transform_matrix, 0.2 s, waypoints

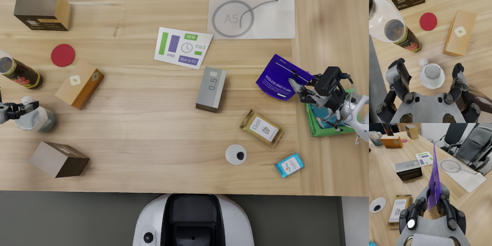R 566 -290 163, 58 77 -27, 81 -59 5, 7. L 509 527 154, 64 -14 -76, -27 -96 -5, 107. Camera 314 -8 866, 17 4 -98, 1 -100 -4
right matrix: 0.123 0.808 0.576 0.566 0.250 -0.587 0.770 -0.290 0.960 0.049 -0.274 0.163; gripper: 0.007
left matrix: 0.724 -0.265 0.637 0.509 -0.232 -0.963 -0.138 0.527 0.650 -0.048 -0.758 0.154; gripper: 0.107

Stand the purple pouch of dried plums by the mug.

right matrix: 0.108 0.808 0.579 0.566 0.235 -0.586 0.775 -0.281 0.966 0.052 -0.253 0.182; gripper: 0.000
left matrix: 0.724 -0.265 0.637 0.509 -0.232 -0.963 -0.138 0.528 0.650 -0.048 -0.759 0.153; gripper: 0.108
